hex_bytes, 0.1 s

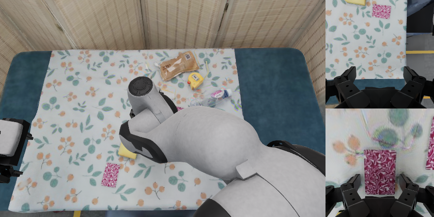R -67 852 288, 0 100 0, 97 0 -24, 71. L -375 567 105, -2 100 -2, -5 -2 -100, 85. Camera 863, -1 92 38, 100 1 0

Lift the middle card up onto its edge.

8018038048088027FF3CF800800800800800800002
